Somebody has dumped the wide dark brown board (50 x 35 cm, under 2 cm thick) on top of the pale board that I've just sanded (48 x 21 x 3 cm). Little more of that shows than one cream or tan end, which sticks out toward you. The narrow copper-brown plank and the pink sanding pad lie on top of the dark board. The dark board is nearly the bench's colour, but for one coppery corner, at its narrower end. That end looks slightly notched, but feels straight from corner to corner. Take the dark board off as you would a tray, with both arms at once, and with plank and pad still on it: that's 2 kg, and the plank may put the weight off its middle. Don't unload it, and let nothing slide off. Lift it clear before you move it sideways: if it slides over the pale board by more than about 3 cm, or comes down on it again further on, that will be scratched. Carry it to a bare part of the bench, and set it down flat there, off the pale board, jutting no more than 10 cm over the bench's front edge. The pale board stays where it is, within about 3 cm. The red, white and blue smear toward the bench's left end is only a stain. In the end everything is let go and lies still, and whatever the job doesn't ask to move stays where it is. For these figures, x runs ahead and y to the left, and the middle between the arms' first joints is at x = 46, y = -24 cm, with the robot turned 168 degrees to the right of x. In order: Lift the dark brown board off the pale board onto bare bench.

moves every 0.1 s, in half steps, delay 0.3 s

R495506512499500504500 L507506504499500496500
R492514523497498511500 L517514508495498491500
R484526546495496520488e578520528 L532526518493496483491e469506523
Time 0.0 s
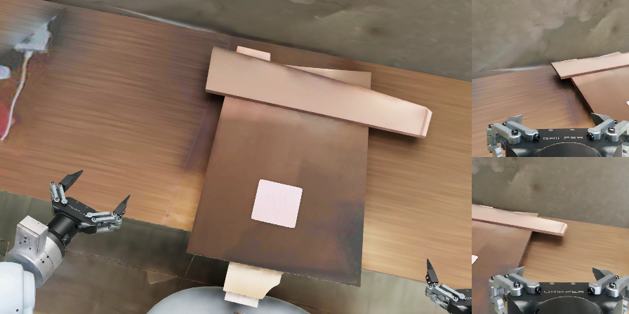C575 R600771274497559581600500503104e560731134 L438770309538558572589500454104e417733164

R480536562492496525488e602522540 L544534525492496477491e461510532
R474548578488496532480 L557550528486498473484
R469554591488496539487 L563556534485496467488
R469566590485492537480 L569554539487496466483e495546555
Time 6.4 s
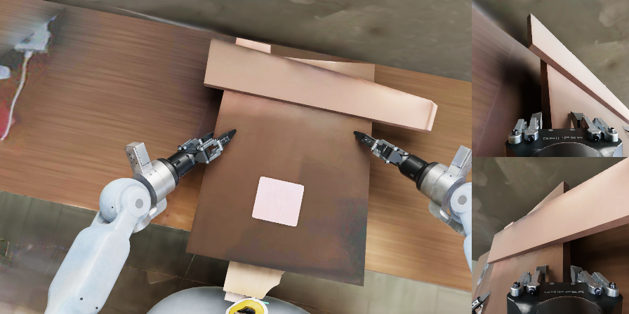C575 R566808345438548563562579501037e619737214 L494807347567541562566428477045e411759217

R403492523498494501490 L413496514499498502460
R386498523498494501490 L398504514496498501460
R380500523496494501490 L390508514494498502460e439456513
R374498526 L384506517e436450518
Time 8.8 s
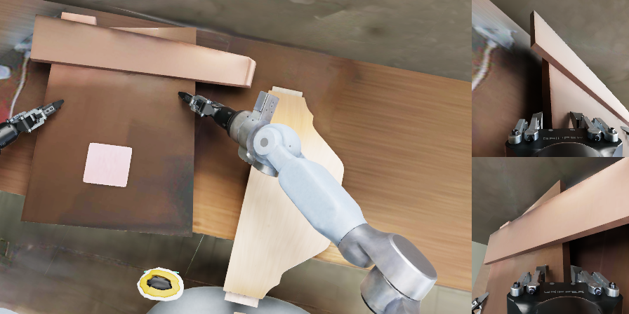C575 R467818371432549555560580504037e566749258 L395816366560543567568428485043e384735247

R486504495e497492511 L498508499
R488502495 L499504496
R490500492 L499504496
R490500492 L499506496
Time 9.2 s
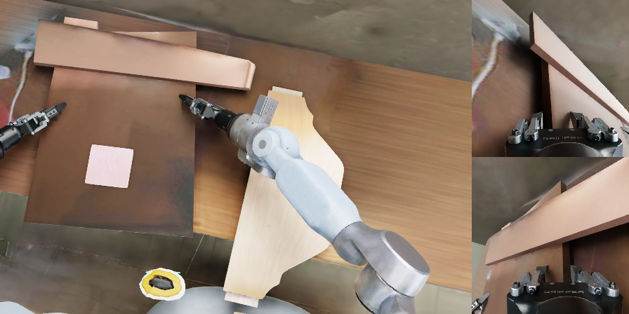C575 R467822371432548555560580504037e563749260 L395821366560543567568428486043e387737251

R490500492 L499504496
R490500492 L499504496
R490500494 L499504496
R492500494499496498514 L497504497499500502514
R494498493501496496500 L497504497
R494496493499496490510 L495500495500500508510
R500500494498498486500 L489498497502498514500
R507500496500500484500 L484498494502498516500
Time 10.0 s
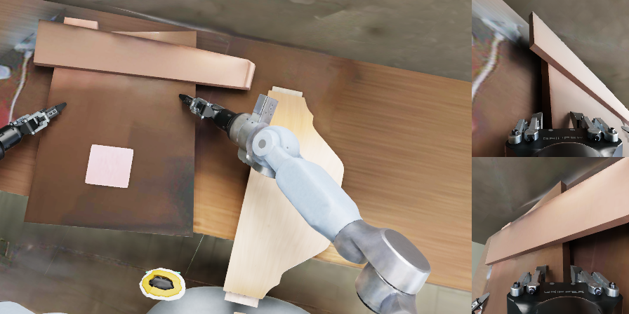C575 R466822371432549555560580505042e564748260 L395821366560543567568428486048e387737250

R514502498502500483500 L480498495502500514500
R516502500502500483500e518484514 L475498499500500515500
R519504503500500484500e517482516 L471500502500498516500
R519504501500498485500 L469496502502498514500
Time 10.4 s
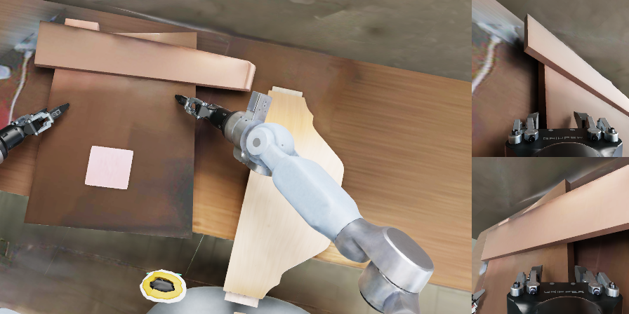C575 R466821370436555554567574505049e565747261 L395821366557548567574434484055e385735246

R516500500501500487500 L476498496501498510500
R517484493502500491500 L470500481496498509500
R520482484500500492500 L468492474496498509500
R519464472498500494516 L466466466496496507517
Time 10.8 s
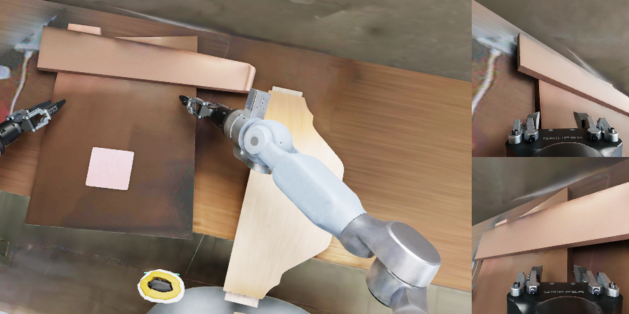C575 R469821370441560554574567505049e568745263 L393818368553550569579441482054e382733244

R521452465496502495517 L472448458495498504517
R515436458496502495533 L477434446495500504532
R507430450497500497524 L478428444495498504524
R505448459499500496533 L484450448495500504528
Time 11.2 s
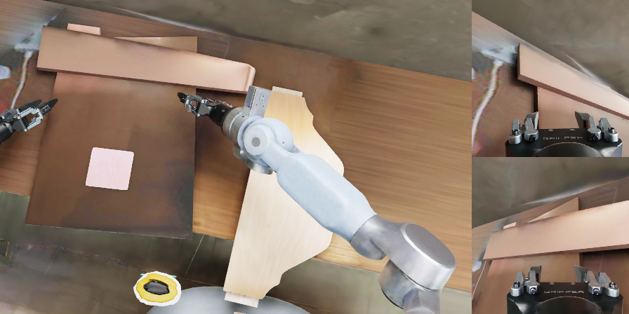C575 R469813368442561554575566507052e573744262 L390812366550551570581444483058e378729239

R512474470498500494522 L486472458495500504517
R516504483496502495514 L484498473495498504510
R519520495496502495500 L483512484495498505500
R522530498496502493500 L483516490495498504500
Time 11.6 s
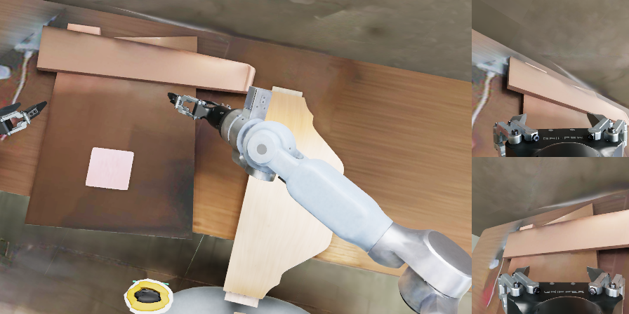C575 R468794360442560554575566507094e581743260 L389795358551551569580443482097e369714229

R522532498496502493500 L481516491495498504500
R522530498496504495500 L481516491495498504500
R522530498496504495500 L479516491497498503500
R518524499496502495500e506496500 L485514492
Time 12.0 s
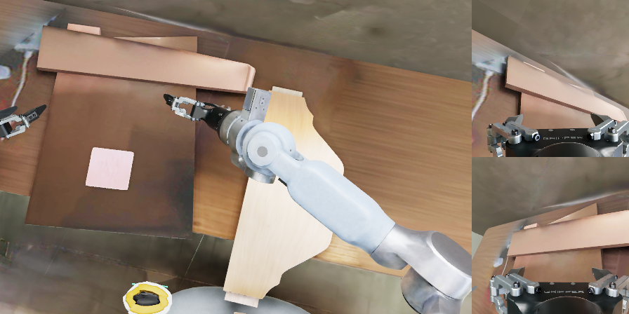C575 R468792359441560554574566508102e582743259 L389793356551551569581444482103e368711227

R511514501 L492510494
R507506502 L497506497
R504504499 L498504499
R502504499
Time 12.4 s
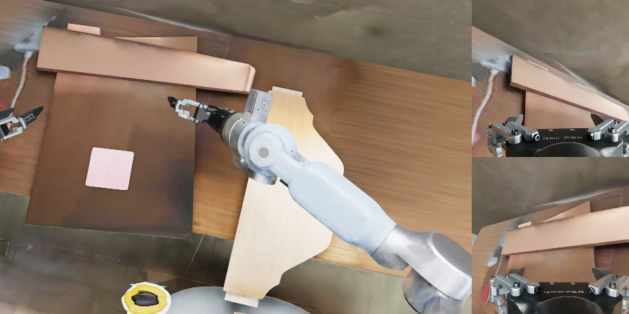C575 R470795359443562554576565506102e582743259 L387795356550553569581444483103e368711227

hold
hold
hold
hold
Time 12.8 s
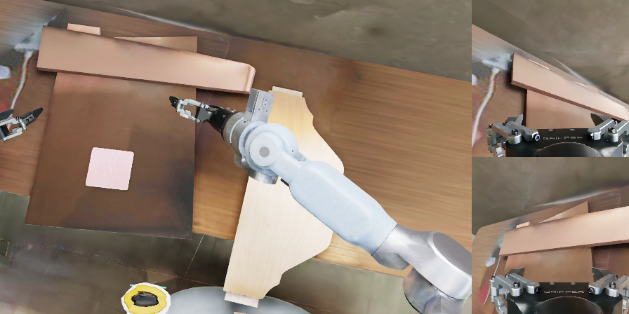C575 R471796359443563554576564505102e583743259 L387795355550553568582444483103e368711227

hold
hold
hold
hold
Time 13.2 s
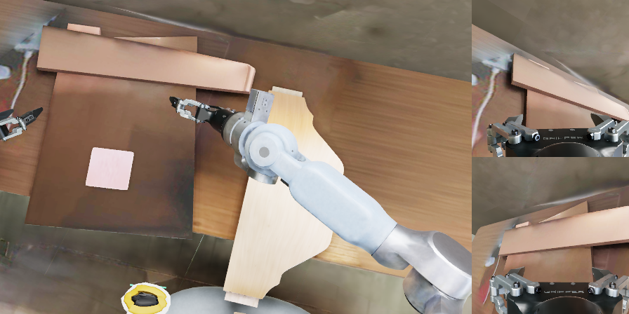C575 R471796359444563554576564505102e583743259 L387795355550553569582445483103e368711227

hold
hold
hold
hold
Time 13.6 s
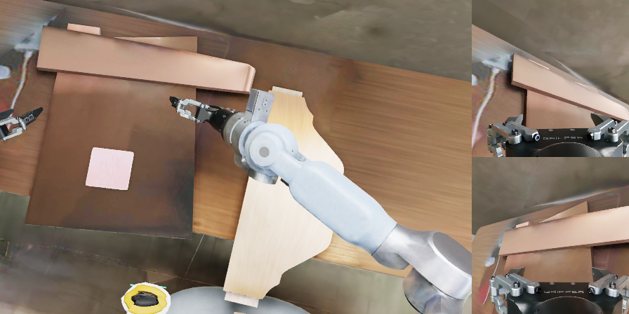C575 R471796359444563554576564505102e583743259 L387795355550553569582445483103e368711227

hold
hold
hold
hold
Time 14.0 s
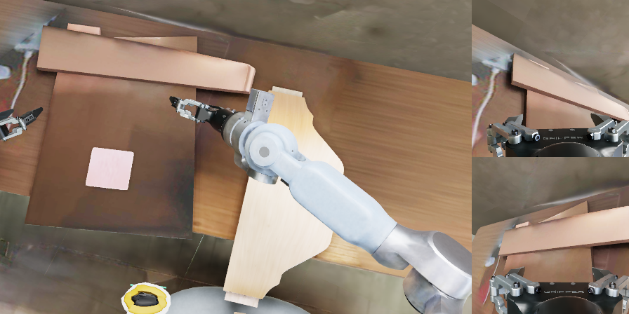C575 R471796359444563554576564505103e583743259 L387795355550553569582445483103e368711227

done
